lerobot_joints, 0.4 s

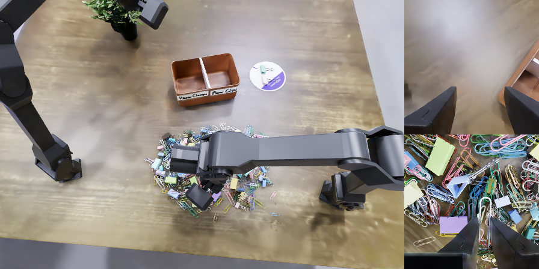R joints 21 109 83 -64 0 33, 4 -51 68, 0 0 -100, 83 -56 0, 7. L joints 40 109 116 -65 4 6, 404 167 248, 43 -31 -85, -58 -81 0, 38. Camera -108 -23 678, 37 4 -93, 9 -100 0
{"right_j1.pos": 21.4, "right_j2.pos": 108.7, "right_j3.pos": 82.6, "right_j4.pos": -63.8, "right_j5.pos": -0.3, "right_j6.pos": 33.4, "right_grip.pos": 8, "left_j1.pos": 40.0, "left_j2.pos": 108.7, "left_j3.pos": 116.0, "left_j4.pos": -65.4, "left_j5.pos": 3.7, "left_j6.pos": 6.1, "left_grip.pos": 44}

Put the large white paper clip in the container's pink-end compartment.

{"right_j1.pos": 10.9, "right_j2.pos": 109.4, "right_j3.pos": 98.9, "right_j4.pos": -76.8, "right_j5.pos": -0.1, "right_j6.pos": 12.3, "right_grip.pos": 0, "left_j1.pos": 40.0, "left_j2.pos": 108.7, "left_j3.pos": 116.0, "left_j4.pos": -65.4, "left_j5.pos": 3.7, "left_j6.pos": 6.1, "left_grip.pos": 45}
